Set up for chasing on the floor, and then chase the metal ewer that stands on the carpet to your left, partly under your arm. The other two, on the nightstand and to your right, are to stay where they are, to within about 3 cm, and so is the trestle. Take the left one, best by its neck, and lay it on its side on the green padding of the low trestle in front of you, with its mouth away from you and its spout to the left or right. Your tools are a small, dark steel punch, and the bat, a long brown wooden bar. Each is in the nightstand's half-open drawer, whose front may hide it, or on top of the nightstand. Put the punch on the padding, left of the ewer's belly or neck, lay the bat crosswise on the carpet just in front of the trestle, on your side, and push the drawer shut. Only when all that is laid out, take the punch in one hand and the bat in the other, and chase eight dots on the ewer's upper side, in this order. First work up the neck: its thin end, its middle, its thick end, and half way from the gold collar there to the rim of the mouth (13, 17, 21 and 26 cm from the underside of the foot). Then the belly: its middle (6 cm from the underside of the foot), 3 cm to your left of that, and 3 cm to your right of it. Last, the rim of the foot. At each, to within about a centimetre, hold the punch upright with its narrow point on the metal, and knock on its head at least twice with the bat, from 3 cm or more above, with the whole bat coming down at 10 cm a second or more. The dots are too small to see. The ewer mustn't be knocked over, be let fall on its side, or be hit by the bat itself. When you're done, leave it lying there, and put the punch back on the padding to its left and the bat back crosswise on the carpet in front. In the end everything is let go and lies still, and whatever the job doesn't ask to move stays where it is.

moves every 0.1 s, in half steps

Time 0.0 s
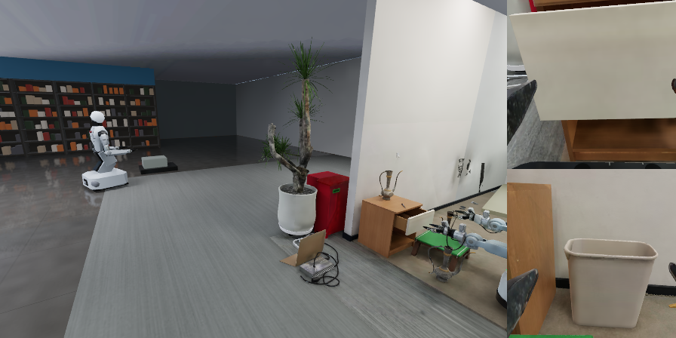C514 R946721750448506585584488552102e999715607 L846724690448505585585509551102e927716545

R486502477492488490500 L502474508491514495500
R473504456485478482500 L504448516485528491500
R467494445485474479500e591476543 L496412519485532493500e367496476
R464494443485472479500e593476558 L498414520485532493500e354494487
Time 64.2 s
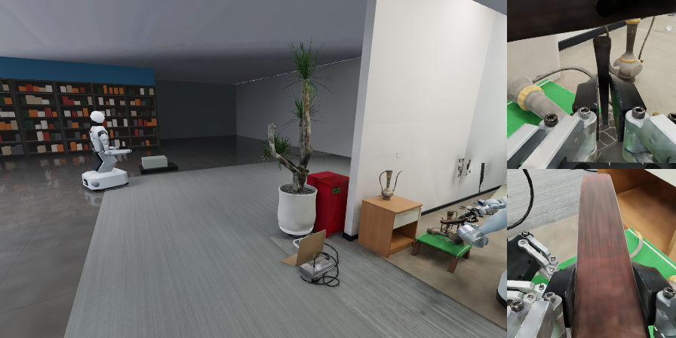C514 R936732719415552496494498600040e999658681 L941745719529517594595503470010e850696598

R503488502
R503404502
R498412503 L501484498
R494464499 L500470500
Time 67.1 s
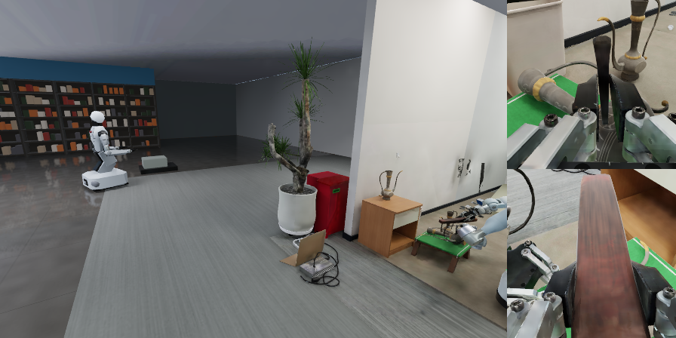C514 R930729716415552496494498600040e999663681 L935745715529517594595503470010e847694593

R503576499
R503490499
R503404499
R497438501
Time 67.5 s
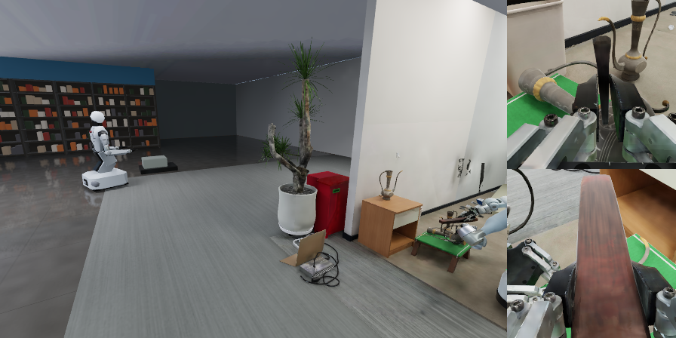C514 R930725716415552496495499600040e999663681 L935746715529517594595503470010e847694593

R495516497506498501490
R501574494
R503576499e486556485
R502488501e501504494
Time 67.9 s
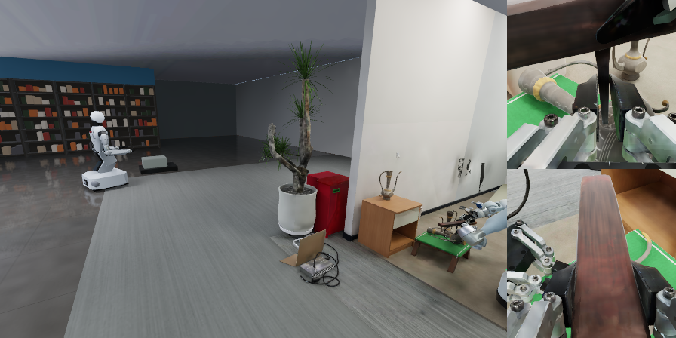C514 R930734716415553496494498600040e999668680 L935746715529517594595503470010e847694593

R502402501
R497436501
R493518496
R501574494
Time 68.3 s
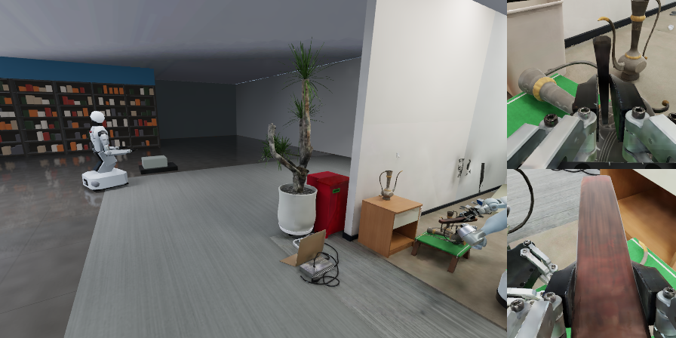C514 R930729716415552497494497600040e999665680 L935746715529517594595503470010e847694592

R503576499
R503488499
R501402498
R497408501e515454507 L500484500
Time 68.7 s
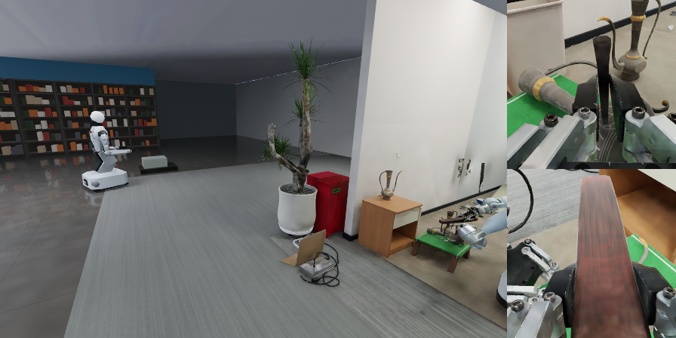C514 R930724716415553497495498600040e999662680 L935746715529517594595503470010e848694593

R495458497e505490499 L500468500
R523492504 L519464516
R543484521 L539468533
R560496536 L558480540
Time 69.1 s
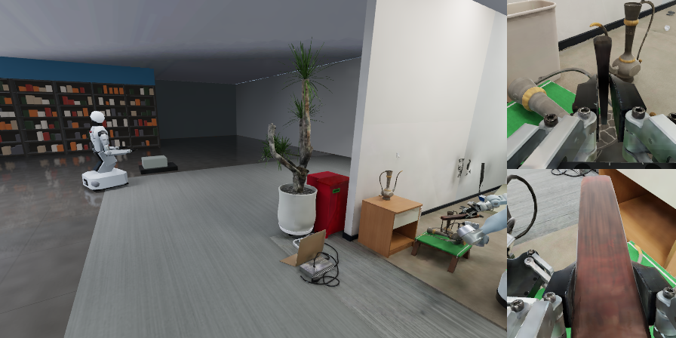C514 R935720718414552496494497600040e999655681 L942741718530518594595503469010e849696596

R565510539 L556494543
R547516526 L534508530e535530519
R526514515 L511516516e523522500
R508506502 L495522509
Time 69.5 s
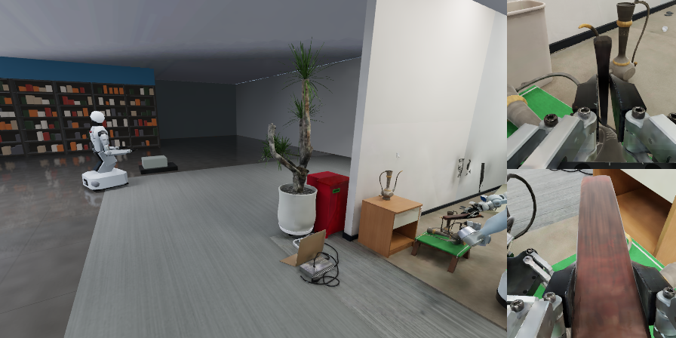C514 R943722723415552497494497600040e999645681 L949744722530518594595503469010e855701600

R503502502 L496514507
L494506506
L495498504
L495496504
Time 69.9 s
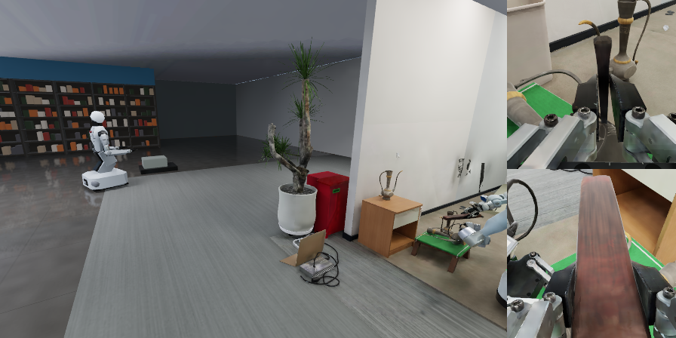C514 R943722723415552497494497600040e999645681 L949746722530518594595503469010e856702600

L495496504
L495494504
L495494504
L496496502
L496496502
L496496502
L499498502
hold
hold
hold
L500500500
L500502500
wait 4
L500502500
L500504500
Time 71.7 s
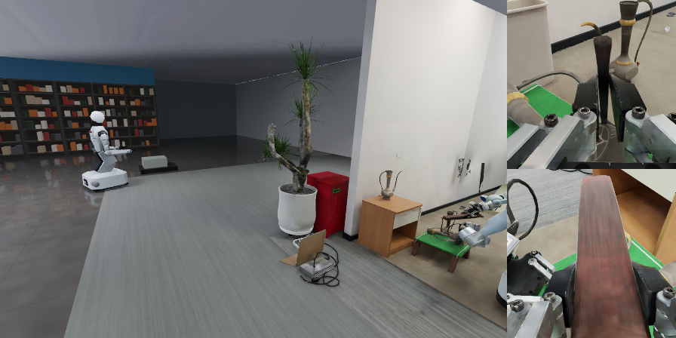C514 R943722723415552497495498600040e999645681 L948746723529517594595503470010e856702600

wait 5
L501502498
hold
hold
hold
hold
L500504500
L500506500
L500504500
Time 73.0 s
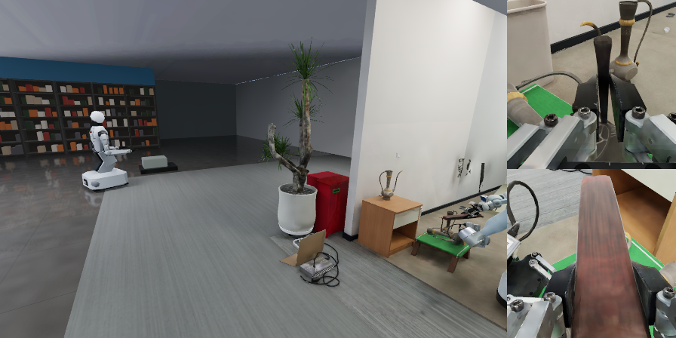C514 R943722723415552497495498600040e999646681 L948746723530517594595503470010e857702601

L498504499
L498504499
L498504499
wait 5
R500532500
R502566501497498501490
R503582499
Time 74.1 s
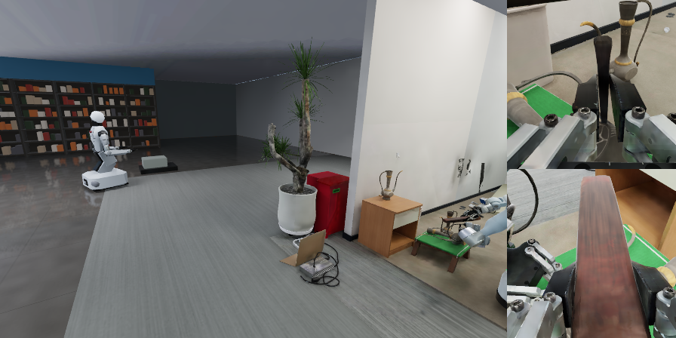C514 R943730723415552495493498600040e999653680 L948746723530517594595503470010e857702601

R501576505
R498486503
R500402500
R498440499
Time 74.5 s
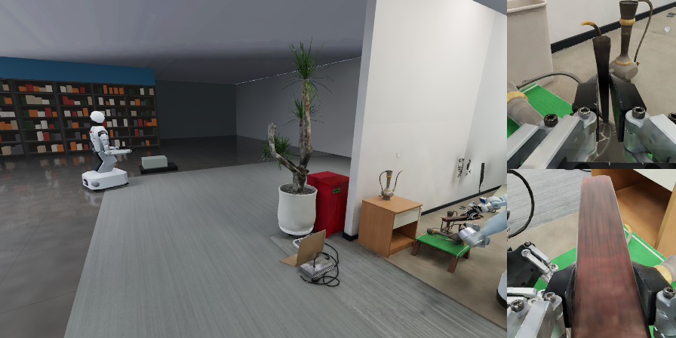C514 R944725724415552496495498600040e999653680 L948746723529517594595503470010e857702601

R493526491
R500580488
R500572500
R499486502
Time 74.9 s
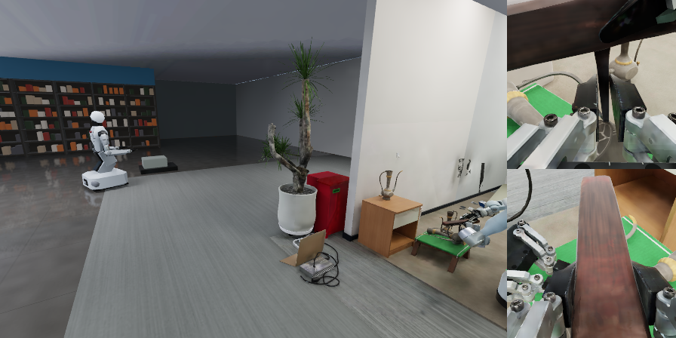C514 R944735723415552495494499600040e999660678 L948746723529517594595503470010e857702601

R500402500
R497440501
R493526491
R500578488e494586475
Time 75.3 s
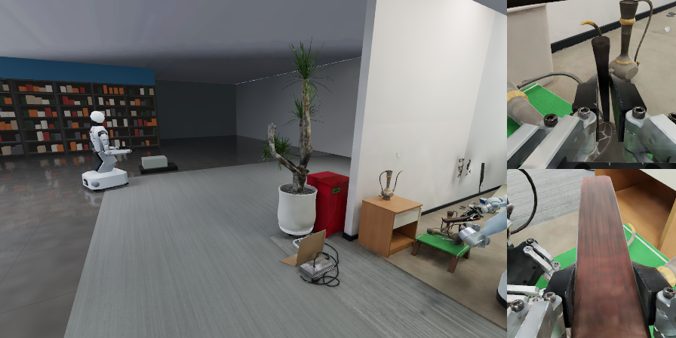C514 R943728723415552495493498600040e999654679 L948746723529517594595503470010e857702601

R502574501e491580476
R501486503
R500402500
R496410500 L503484499
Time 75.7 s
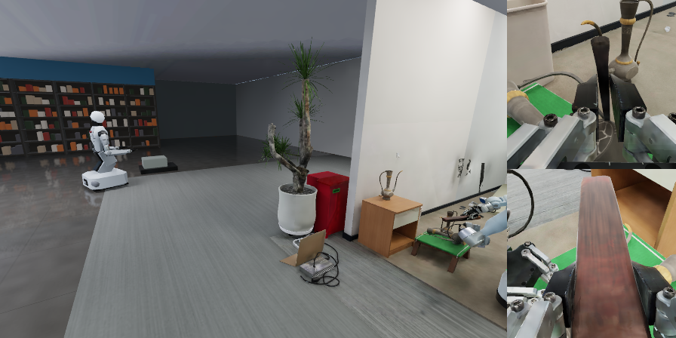C514 R944724724415552496495499600040e999652679 L948746723529517594595503470010e856702600

R493468491 L503470499
R501500463 L500464477504500498491
R501490440 L502462454508500495491
R500498414 L507480434508500495491
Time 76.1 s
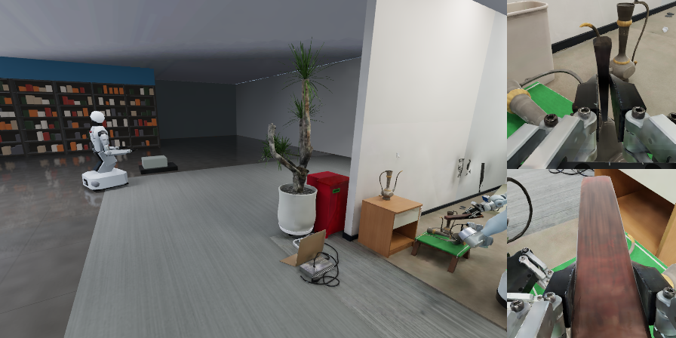C514 R943721718414551497495497600040e999638683 L948743716529516594595503470010e854701596

R504512404e469396535 L508490428508500495491
R506518429e481450519 L506504452505500496491
R502516457 L503510479e508510475
R499508486 L500506500e511512486
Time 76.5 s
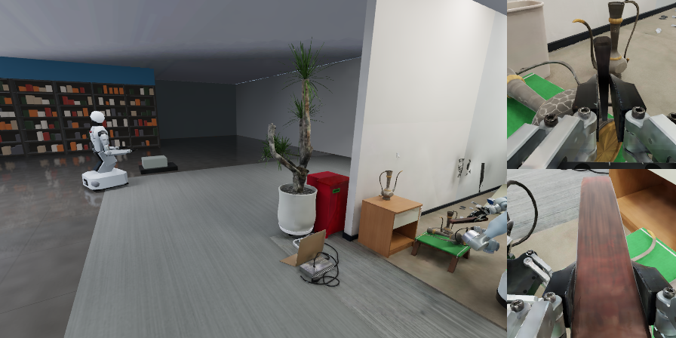C514 R944723708415552496494498600040e999627687 L949746706530514594595503469010e854702590

R498504492 L497508505
R499502495 L498504508
R500500496 L496502507
L494500506
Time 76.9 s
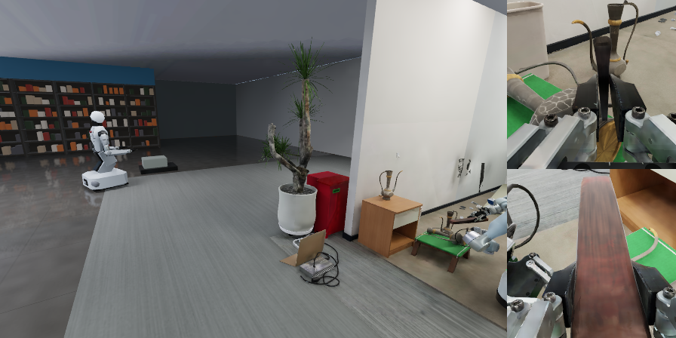C514 R944723707415552495494499600040e999628686 L950746706530513594595502469010e855702589

L494500506
L494500506
L494500506
L494500506
L494500506
R499528497 L494500506
R500558496 L494500506
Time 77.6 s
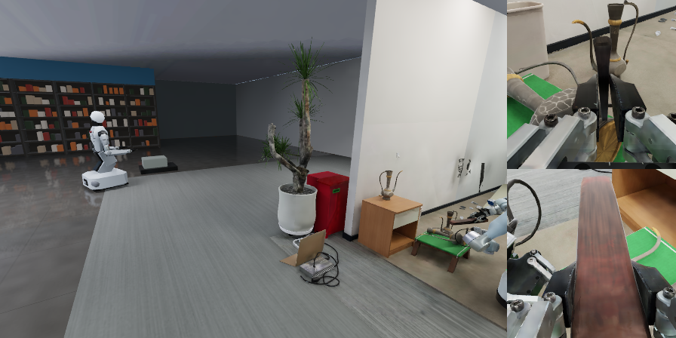C514 R944727706415552495493498600040e999633685 L949746706530513594595502469010e855702589

R503576499 L494500506
R503572507 L494500506
R501482510e493466515 L494500506
R504406509 L495498504
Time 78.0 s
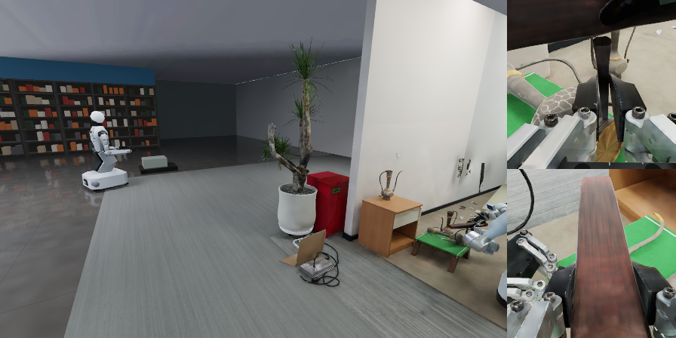C514 R944730708414551497496499600040e999646679 L949747707530513594595502469010e855702589

R499418497 L497496505
R501508482e488480516 L498496503
R504564489e546634439
R503576502
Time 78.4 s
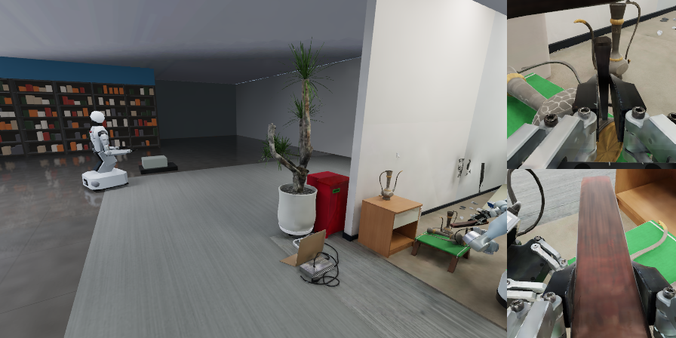C514 R944732704415553494492498600040e999637683 L949747707530513595595502470010e855702589

R499568513501506503490
R497478517
R497416505
R496416495e522512443 L504498500
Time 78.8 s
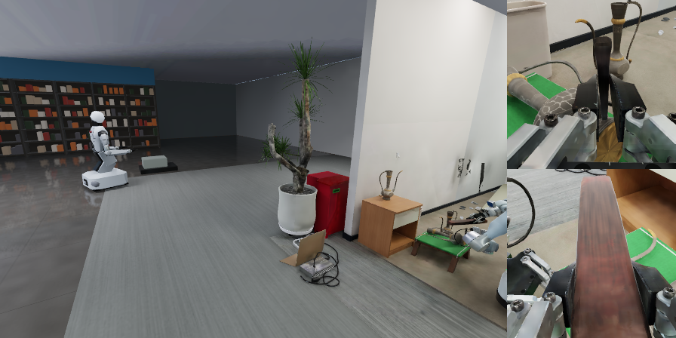C514 R943726707414551497495497600040e999638683 L948747707529513595595503470010e855702589

R510502487e541604405 L503498499
R505548496e543650414
R493568500e533668422
R502586504e527678409
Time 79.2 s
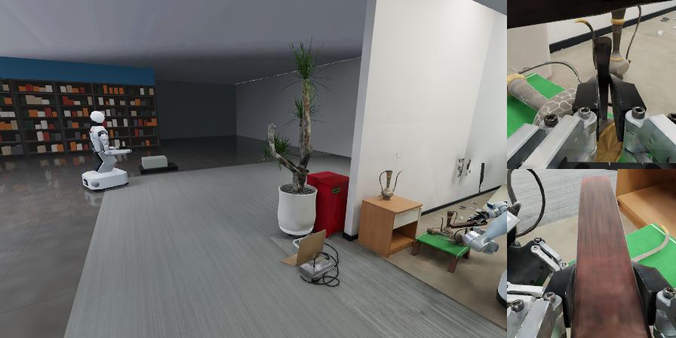C514 R942730704415552493490497599040e999644681 L948747707530513595595502470010e855702589

R514502515497508501490e514520469
R507424516497508501490
R497414501
R502460497
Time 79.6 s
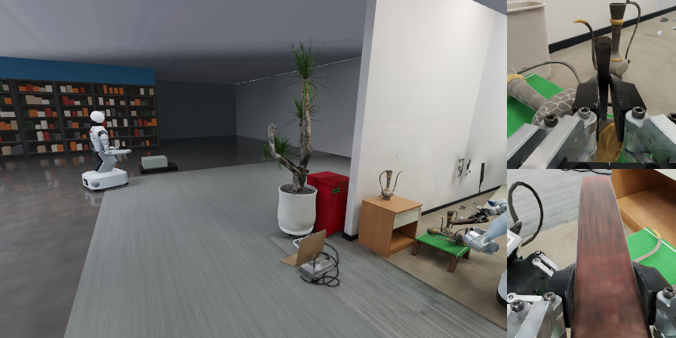C514 R944724706414551496494498600040e999652669 L949747707530513595595502470010e855702589

R504492505
hold
hold
R501496503499500497490 L500486500
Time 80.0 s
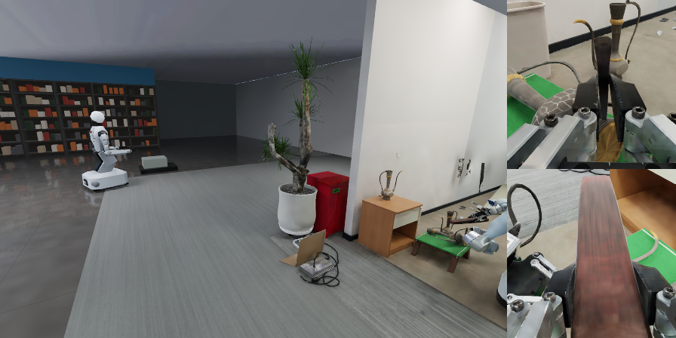C514 R944723707414552496494498600040e999652668 L949746707530513595595502470010e855702589

R499492506 L500474500
R498492503 L499474502487500506491
L496482502473500510491
L500482504484502504491
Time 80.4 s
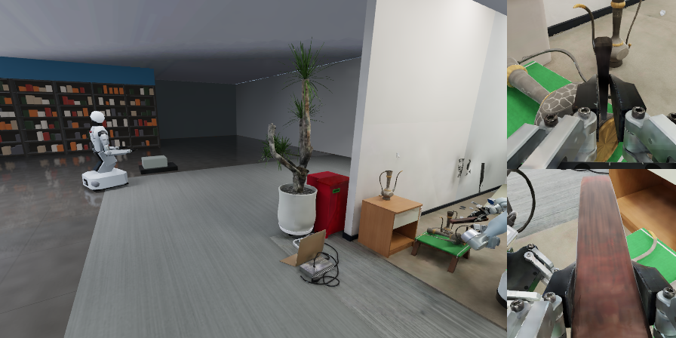C514 R944723707415552496494498600040e999652668 L949744706529525592595503469010e852700590

L501492505
L497516501
L497520501
L502512501
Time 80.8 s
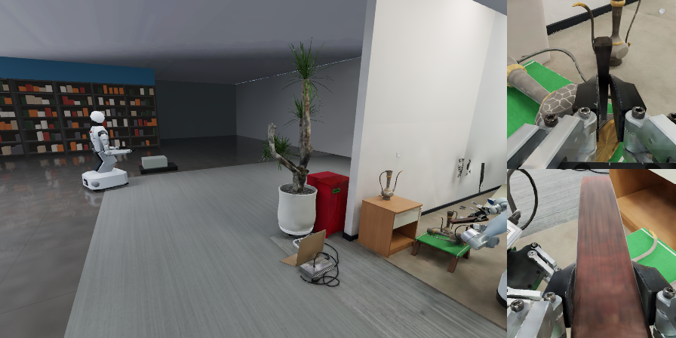C514 R944723707415552496494498600040e999652668 L948745707529526592595502469010e852700590

L502504501
hold
hold
hold
L500502500
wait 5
L502502501
L502504501
hold
